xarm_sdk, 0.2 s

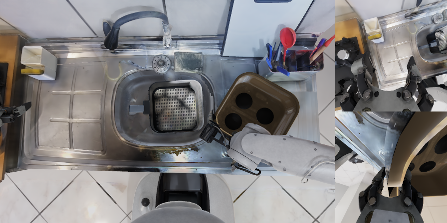R 276 -182 103, 0 -3 -100, 86 -52 1, 33. L 406 522 269, 64 -18 -74, -26 -97 0, 89. Camera 296 -12 972, 11 8 -99, 1 -100 -8
right.set_servo_cartesian([275.6, -182.2, 102.8, 179.3, 1.6, 58.8])
right.set_gripper_position(232)
left.set_servo_cartesian([406.4, 521.9, 269.1, 179.8, -41.9, -14.9])
left.set_gripper_position(626)

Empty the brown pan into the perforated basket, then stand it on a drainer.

right.set_servo_cartesian([276.2, -177.4, 103.9, 179.8, 1.9, 58.2])
right.set_gripper_position(0)
left.set_servo_cartesian([406.5, 521.9, 269.2, 179.8, -41.9, -14.9])
left.set_gripper_position(631)
